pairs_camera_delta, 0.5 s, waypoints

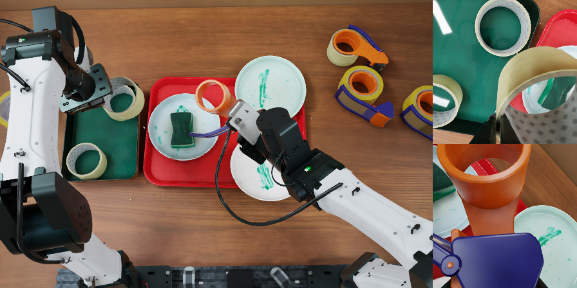R 72 -48 800, -35 -45 82, 63 -76 -15, 40. L -248 -92 775, 9 17 98, 92 -38 -2, 5. Camera 890, -2 -33 -94

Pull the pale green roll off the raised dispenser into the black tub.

R: position x=+6 y=+8 z=+5 rotation rx=-0.6 ry=-0.4 rz=-0.3 grip=-40 | L: position x=-70 y=+17 z=+36 rotation rx=-9.2 ry=-5.4 rz=-11.9 grip=-5
